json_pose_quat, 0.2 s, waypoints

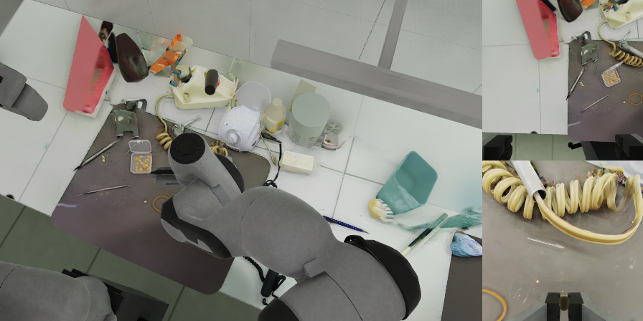R 377 197 62, 4 4 -100, 41 -91 -2, 6. L 308 553 337, 4 0 -100, 4 -100 0, 78. Camera 112 -33 1105, 33 14 -93, 39 -92 0
{"right": {"position": [0.377, 0.197, 0.062], "rotation": [0.014, -0.977, -0.210, -0.026], "gripper": 0.006}, "left": {"position": [0.308, 0.553, 0.337], "rotation": [0.001, -1.000, -0.018, -0.019], "gripper": 0.078}}

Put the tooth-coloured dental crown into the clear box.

{"right": {"position": [0.374, 0.240, 0.072], "rotation": [0.013, -0.977, -0.206, -0.049], "gripper": 0.002}}
